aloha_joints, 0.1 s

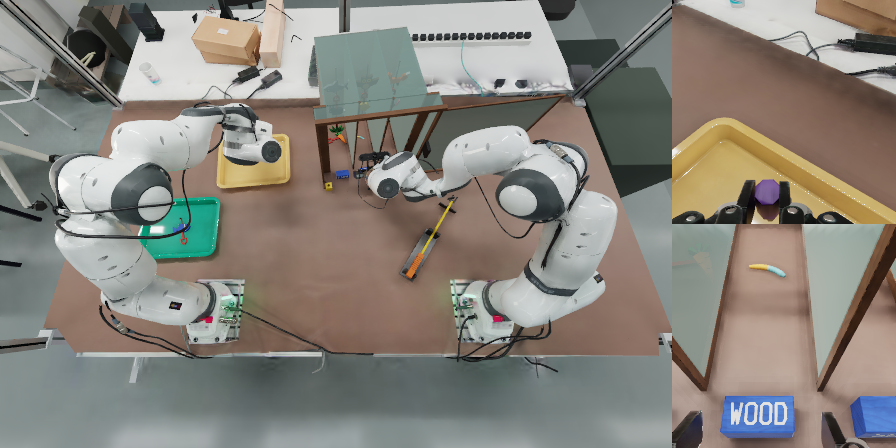R joints 21 36 19 -111 -102 151 119, 555 -108 46, 64 7 -77, 13 -99 1, 80. L joints -12 24 -8 -119 84 136 -129, 653 407 134, 60 49 -63, 64 -77 1, 17. Camera -33 28 1051, 32 1 -95, -1 -100 -2
[-0.213, 0.412, -0.145, -2.076, 1.471, 2.376, -2.252, 0.20, 0.364, 0.629, 0.333, -1.941, -1.778, 2.635, 2.071, 0.94]

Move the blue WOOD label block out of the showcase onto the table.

[-0.213, 0.412, -0.145, -2.076, 1.471, 2.376, -2.252, 0.00, 0.369, 0.696, 0.330, -1.884, -1.772, 2.631, 2.074, 0.93]
